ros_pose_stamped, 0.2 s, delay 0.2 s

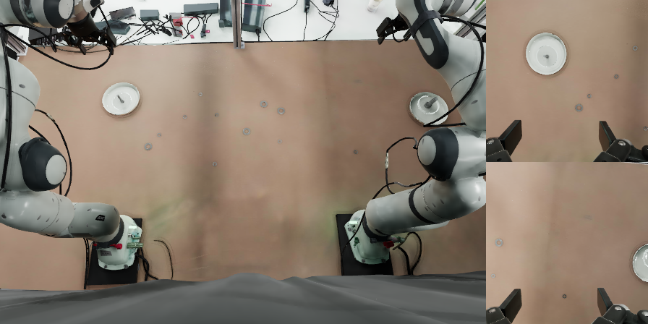R 579 -531 475, 4 1 -100, 13 -99 0, 88. L 550 480 482, 0 5 -100, 0 -100 -5, 87. Camera -143 -3 1309, 33 0 -95, -2 -100 -1
right_pose: {position: {x: 0.5791, y: -0.5315, z: 0.4749}, orientation: {x: -0.997, y: -0.068, z: -0.021, w: 0.002}}
right_gripper: {position: 0.0878}
left_pose: {position: {x: 0.5496, y: 0.4800, z: 0.4816}, orientation: {x: -1.000, y: 0.000, z: -0.002, w: 0.025}}
left_gripper: {position: 0.0875}

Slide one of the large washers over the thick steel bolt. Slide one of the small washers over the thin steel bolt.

right_pose: {position: {x: 0.5810, y: -0.5087, z: 0.4519}, orientation: {x: -0.998, y: -0.064, z: -0.021, w: 0.002}}
right_gripper: {position: 0.0479}
left_pose: {position: {x: 0.5506, y: 0.4605, z: 0.4586}, orientation: {x: -1.000, y: 0.000, z: -0.002, w: 0.025}}
left_gripper: {position: 0.0450}
